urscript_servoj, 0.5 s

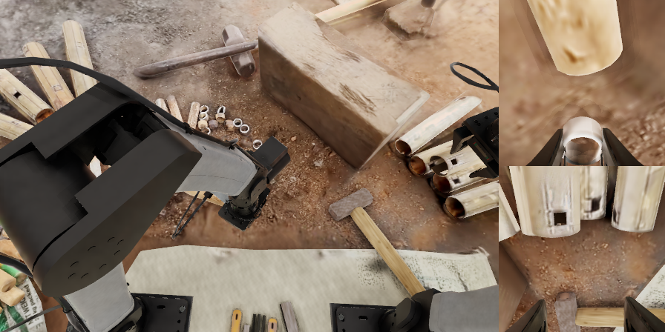R joints -26 99 74 -61 2 41, 290 -376 191, 4 -6 -100, -92 -40 -2, 50. L joints -41 112 50 -26 0 -101, 219 38 31, 1 -1 -100, 86 -51 2, 24. Camera 43 13 646, 44 3 -90, 5 -100 -2
servoj([-0.4506, 1.7314, 1.2956, -1.0719, 0.0343, 0.7092]) # right
rq_move(124) # right
servoj([-0.7134, 1.9634, 0.8653, -0.4544, 0.0060, -1.7569]) # left
rq_move(192) # left

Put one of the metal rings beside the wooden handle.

servoj([-0.3229, 1.5532, 1.0791, -1.0561, 0.0466, 0.8607]) # right
servoj([-0.7182, 1.9854, 0.8318, -0.4274, 0.0039, -1.7621]) # left
rq_move(255) # left
